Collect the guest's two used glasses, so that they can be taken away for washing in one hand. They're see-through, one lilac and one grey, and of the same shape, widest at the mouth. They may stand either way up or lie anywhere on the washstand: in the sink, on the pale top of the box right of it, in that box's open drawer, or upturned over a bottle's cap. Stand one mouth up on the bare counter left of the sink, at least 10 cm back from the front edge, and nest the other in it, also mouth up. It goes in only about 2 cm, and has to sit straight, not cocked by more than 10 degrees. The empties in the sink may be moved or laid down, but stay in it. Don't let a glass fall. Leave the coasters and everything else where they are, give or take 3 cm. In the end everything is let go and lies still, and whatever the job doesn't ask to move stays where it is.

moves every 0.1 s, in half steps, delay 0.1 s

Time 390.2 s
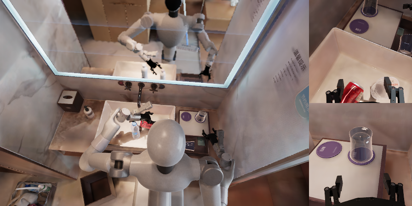C558 R606804382482531593598499519071e586777246 L513785393575563520531492405071e411770327

L619522459499526504500e553514572
L614528454497524507500e557510571
L611530450498524511500
L606538447498526514500
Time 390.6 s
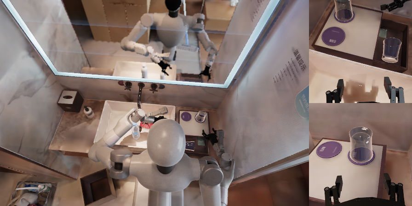C558 R606804382482531593598499519071e586777246 L533791385574567508518492402071e422772339

L604544443499526516500
L593558439498524523500
L584566436499522527500
L570576435498522535500
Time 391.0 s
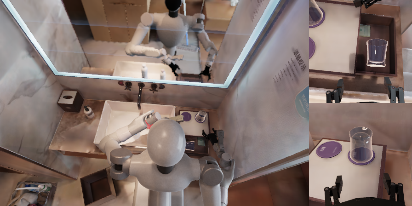C558 R606804382482531593598499519071e586777246 L551802374563578495503492400071e439770352

L560586435499520539500
L534586453503518542500
L521576460503516540500
L509540482504508524500e557448535
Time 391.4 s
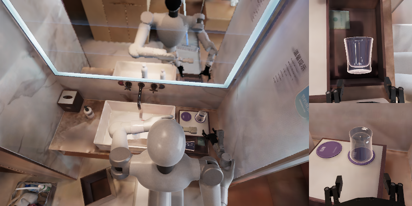C558 R606804382482531593598499519071e586777246 L560819361540591486493488401071e453760365

L502512500503502508500
hold
hold
hold
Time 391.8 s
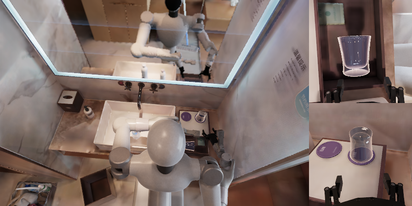C558 R606804382482531593598499519071e586777246 L560820361536592487493489401071e459755368

L507516507
L517530513497500496500
L520534511
L514532508e520478511
L514528500e522478510
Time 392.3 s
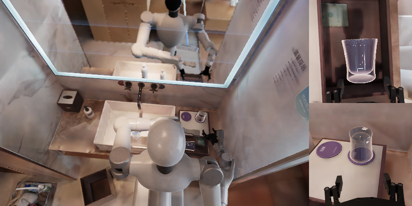C558 R606804382482531593598499519071e586777246 L564826362539591485493487401071e461754369

L511528504
L514528498
L513530496
L513530494
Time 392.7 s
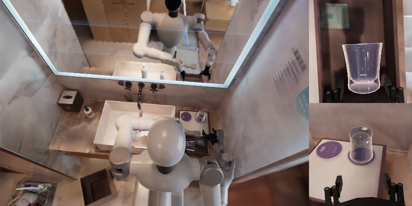C558 R606804382482531593598499519071e586777246 L566832363538592487493489401071e464753369

L513530494e522496500
L509518494e517492503
L502506502
L502500502502502500476
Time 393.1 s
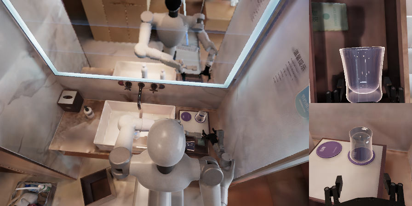C558 R606804382482531593598499519071e586777246 L567836363538591486493488401071e467753369

L502500500502502500476
L502500500500500500483
L502500500500500500485
L500500500500500500485
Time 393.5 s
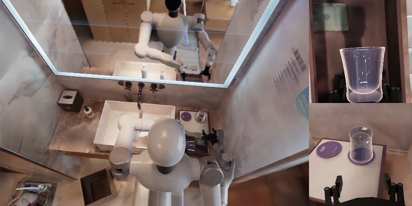C558 R606804382482531593598499519071e586777246 L567836363538591486492488401062e467752369

L500500498500500500485
L502480498
L502460498
L504446501
L503444504
L502446502e498460514
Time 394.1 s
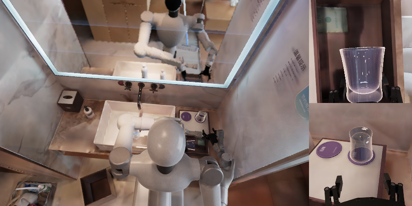C558 R606804382482531593598499519071e586777246 L567827363537592486493488401062e466749370

L504446501e500456514
L503468504
L502488502
hold
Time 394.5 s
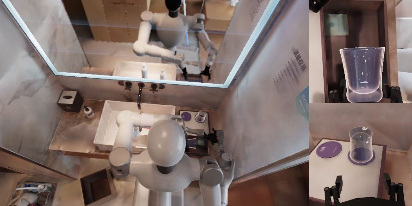C558 R606804382482531593598499519071e586777246 L568821363538592486493488401062e463744372

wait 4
L486462513494496487490
L472426525487490474490
L451402545488484468490
L443394545488484464490
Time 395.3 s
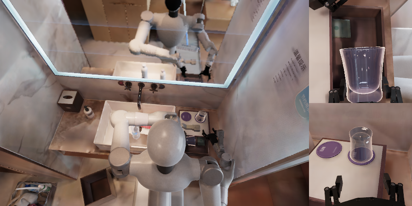C558 R606804382482531593598499519071e586777246 L563809366552584482496482402062e450742371

L429396547490484465490
L421402546492484469490
L411412546495482472490
L403420548497482474490
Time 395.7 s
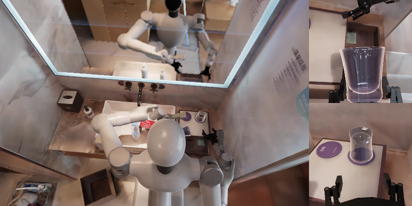C558 R606804382482531593598499519071e586777246 L547789375572568484502476403062e425739362

L395434547499482480490
L389442548500480486490e408494413
L382454547500478490490e419496409
L380466545499478492490
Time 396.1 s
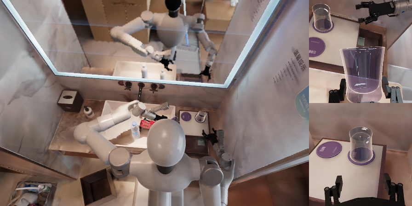C558 R606804382482531593598499519071e586777246 L522775385581558495513474404062e404734344

L378476546499478496490
L376480546500476498490
L373484549500474500490
L371488549498472502490
